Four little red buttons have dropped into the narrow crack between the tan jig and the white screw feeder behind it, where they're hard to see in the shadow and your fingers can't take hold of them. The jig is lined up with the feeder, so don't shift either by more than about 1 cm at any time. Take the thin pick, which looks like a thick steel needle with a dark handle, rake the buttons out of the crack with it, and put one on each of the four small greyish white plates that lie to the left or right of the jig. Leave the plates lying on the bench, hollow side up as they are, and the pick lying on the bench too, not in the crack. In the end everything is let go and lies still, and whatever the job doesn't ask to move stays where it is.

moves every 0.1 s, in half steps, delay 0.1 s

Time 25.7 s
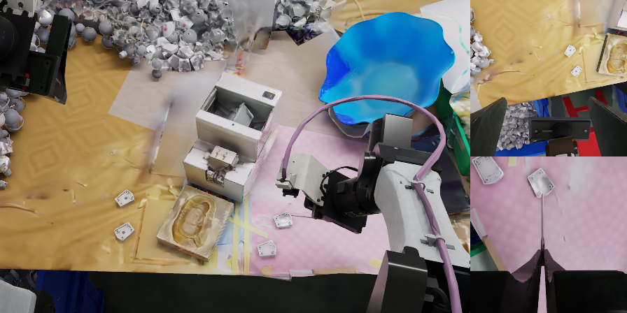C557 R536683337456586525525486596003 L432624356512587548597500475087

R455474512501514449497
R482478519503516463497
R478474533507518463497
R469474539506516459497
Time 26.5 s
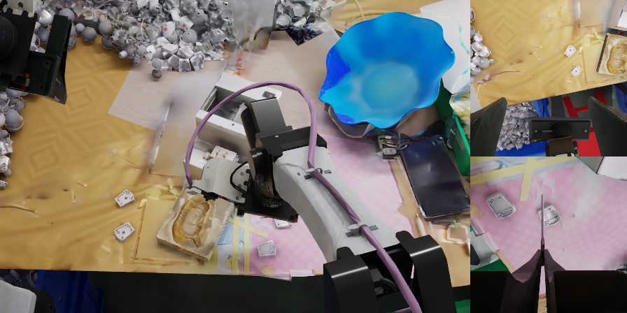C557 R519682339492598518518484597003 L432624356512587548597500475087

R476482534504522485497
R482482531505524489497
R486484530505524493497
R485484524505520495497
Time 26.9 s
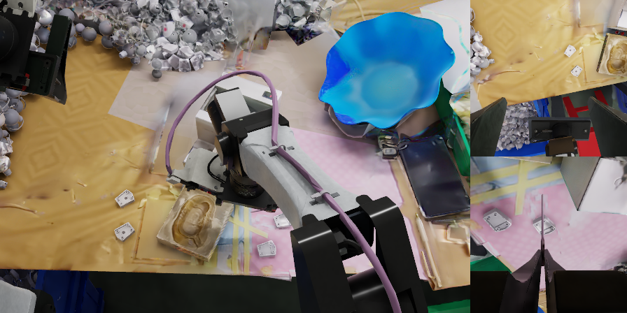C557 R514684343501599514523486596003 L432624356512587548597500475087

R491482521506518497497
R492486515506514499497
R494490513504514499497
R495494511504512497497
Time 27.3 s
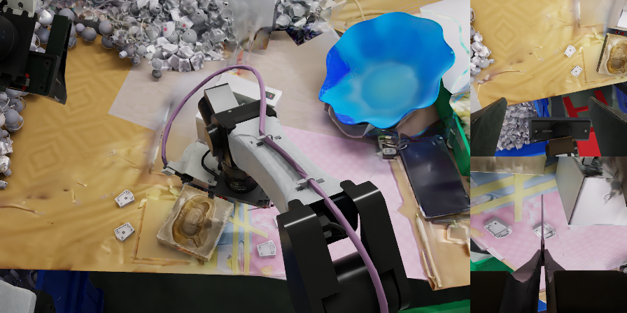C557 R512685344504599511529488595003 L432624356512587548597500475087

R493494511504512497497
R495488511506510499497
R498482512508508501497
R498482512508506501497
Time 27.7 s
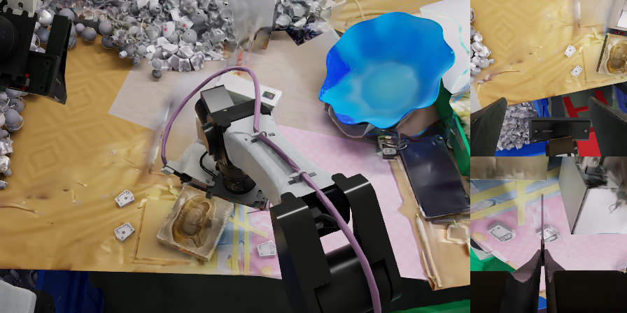C557 R512687343505599508532490594003 L432624356512587548597500475087

R498482512508504501497
R498482514508504501497
R500482514508504499497
R500484512508504499497
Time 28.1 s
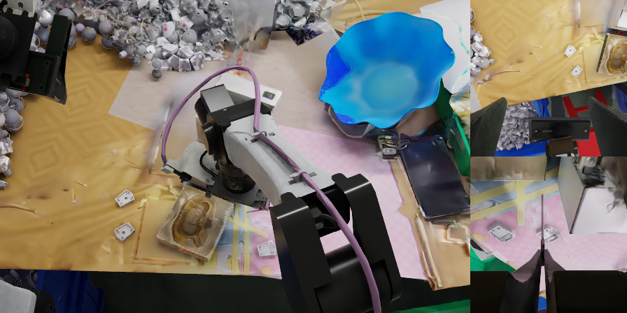C557 R511686344505599509533490594003 L432624356512587548597500475087

R501488506
R501492504
R498492502
R498492502
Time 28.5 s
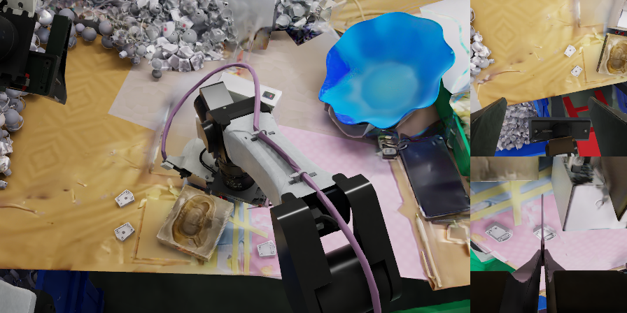C557 R512685345506599511534488593003 L432624356512587548597500475087

R498492502
R500494502
R500494502
R500494500
R500494500
R500494500
R500494500
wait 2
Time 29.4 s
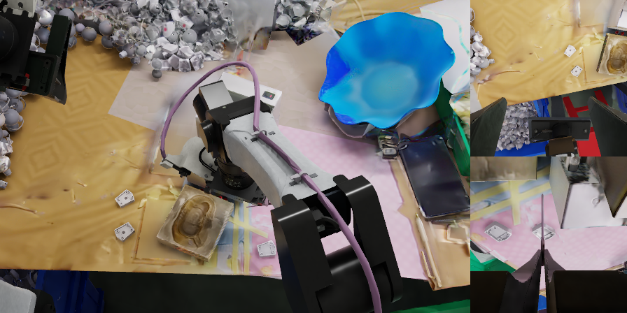C557 R511684345506599512534487593003 L432624356512587548597500475087

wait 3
R494504501
R488506504
R483508506
R479510507498502500497
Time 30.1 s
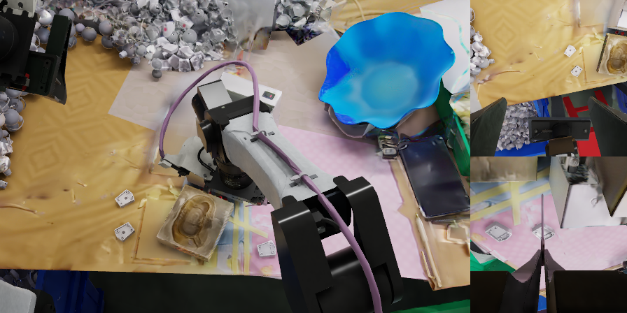C557 R511684345506599513534486593003 L432624356512587548597500475087

R480516505
R482524503492502499497
R488528500490502497497
R488530500492502497497
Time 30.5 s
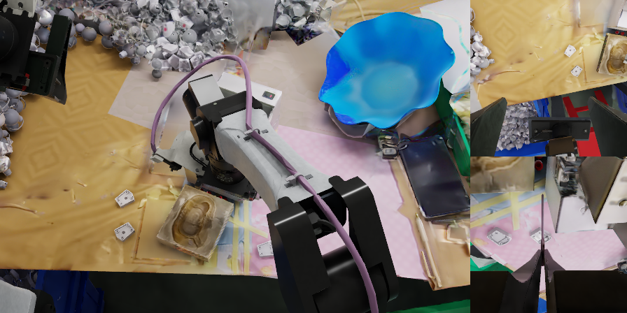C557 R507682347504599515534485593003 L432624356512587548597500475087

R486528500492502499497
R486528500492502499497
R492528499492504497497
R495526497492502497497
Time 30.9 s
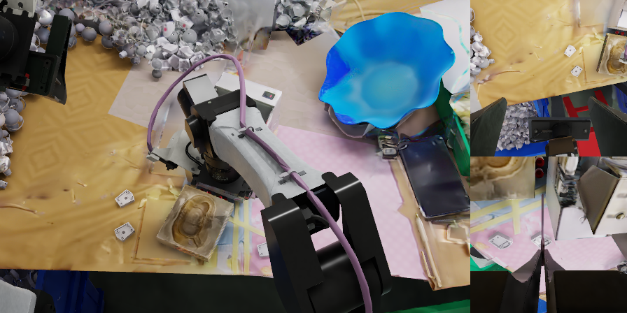C557 R506683348504599514534485593003 L432624356512587548597500475087

R497526494492502497497
R497524496494502497497
R497524496494502497497
R499520496494502499497
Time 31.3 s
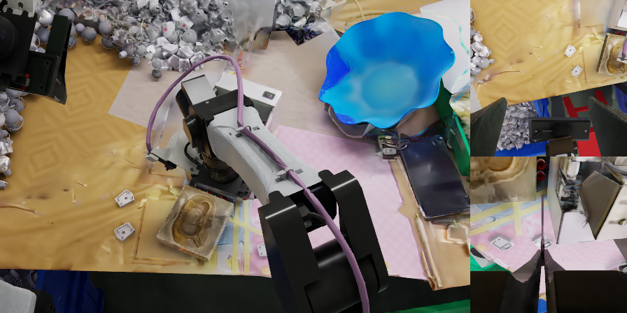C557 R505684347505599513535486593003 L432624356512587548597500475087

R500512498
R500504498
hold
hold
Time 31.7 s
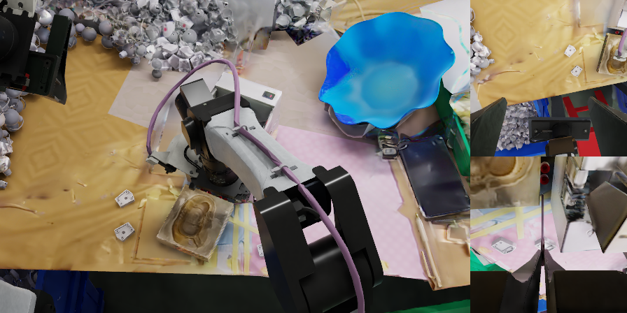C557 R505686347506599511535488593003 L432624356512587548597500475087

R498504502
R495506505
R485506508
R479506511
R471504512
R467504511
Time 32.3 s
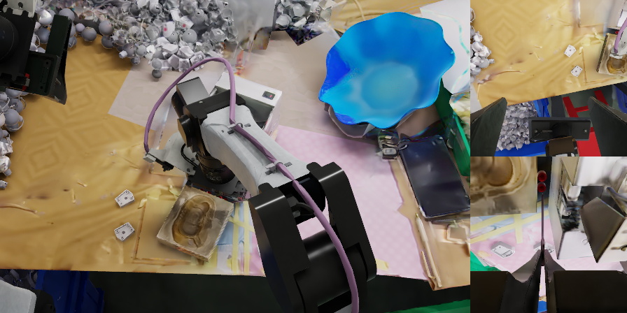C557 R503687349506599511536487593003 L432624356512587548597500475087

R465504511
R463504511
R465504511
R467504509
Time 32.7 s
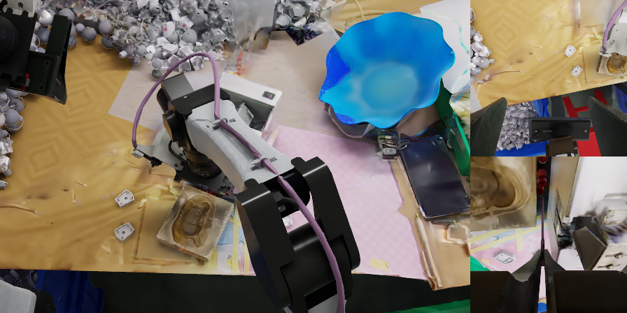C557 R498687351506599511535487593003 L432624356512587548597500475087

R469504508498498502497
R469504508
R469504508
R469506506501498504497
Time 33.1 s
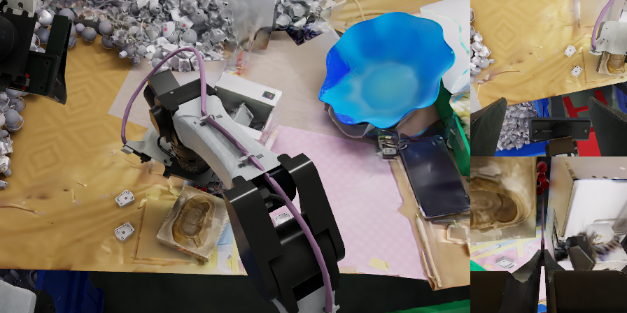C557 R494687353506599511535487593003 L432624356512587548597500475087

R469506506
R469506506
R467506509501496504497
R469506506
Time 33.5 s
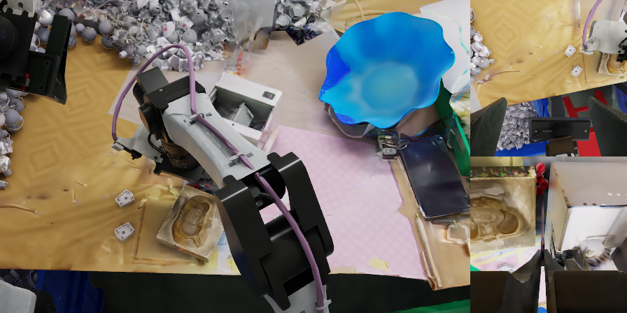C557 R490687355505599513534486593003 L432624356512587548597500475087

R469506506
R467506507
R467506507499498504497
R467506507501496504497
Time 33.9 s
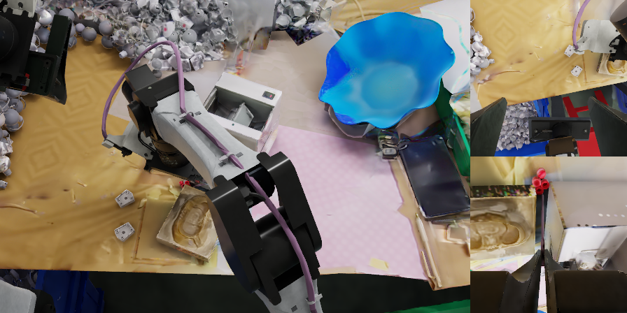C557 R485687357505599513533486593003 L432624356512587548597500475087

R469506506
R469506506
R469506506
R469506506500498502497
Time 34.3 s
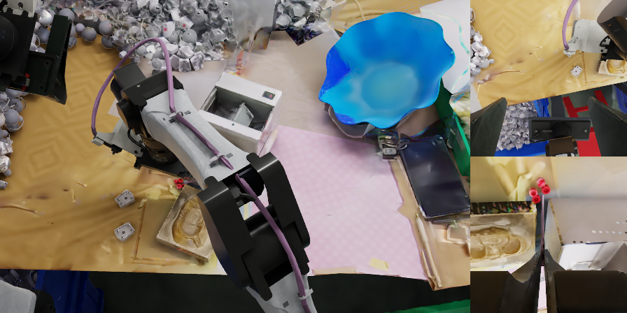C557 R481687359504599514532485594003 L432624356512587548597500475087

R471506506
R475506506500498502497
R482500503
R490492499
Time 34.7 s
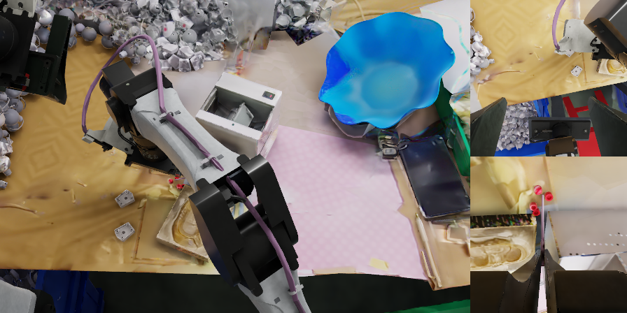C557 R477687360503599515531485594003 L432624356512587548597500475087

R492478499
R490468501
R488472504
R490480501
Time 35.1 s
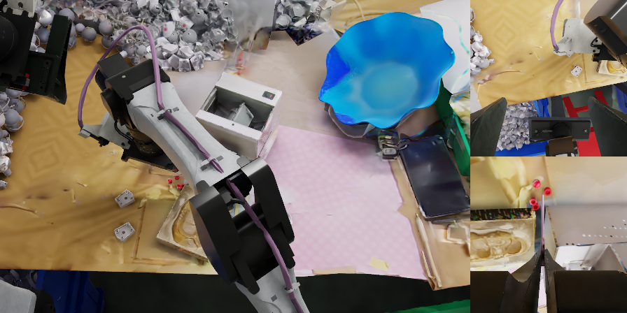C557 R476682361503599515531485594003 L432624356512587548597500475087

R492492499
R494500497
R494504497
R495506497
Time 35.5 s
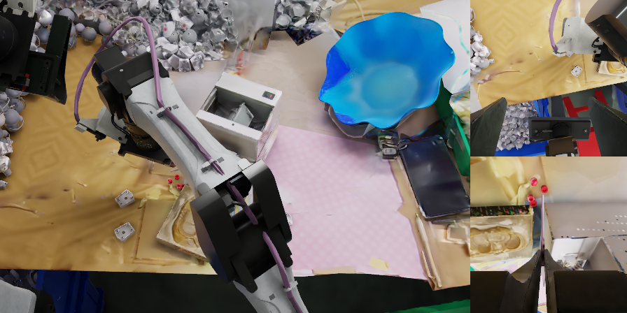C557 R476680361503599516532484594003 L432624356512587548597500475087

R495506497
R495506497
R495506497
R498504498
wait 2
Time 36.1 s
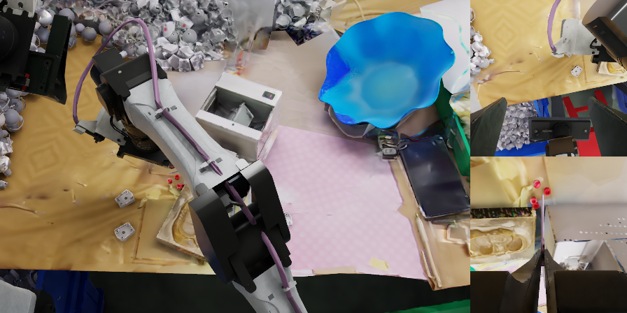C557 R475681360502599515531485594003 L432624356512587548597500475087

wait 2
R518488499
R534478499500504500497
R545474492501502504497
R549462489503500510497
R565452485508494513497
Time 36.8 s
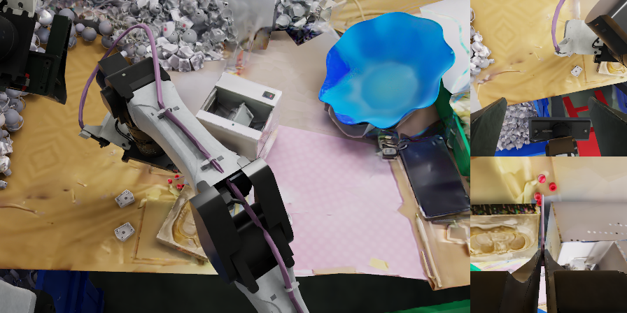C557 R478683359503599512532488594003 L432624356512587548597500475087

R576452477512490512497
R586464468512486510497
R586476464509486509497
R567482470505486505497
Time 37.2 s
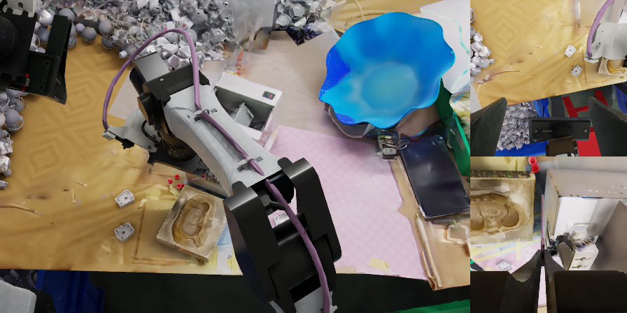C557 R489679355497599516530485594003 L432624356512587548597500475087

R555486478505488503497
R546488483508490503497
R540486486506492503497
R518484496506492501497
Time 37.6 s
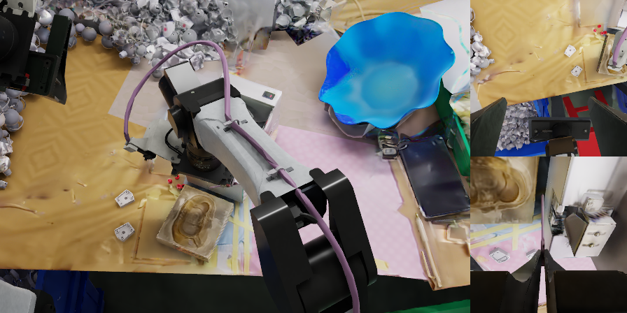C557 R497680352495598517527485595003 L432624356512587548597500475087

R498486502506494503497
R490490503505494503497
R489492506504496501497
R489492506504496501497
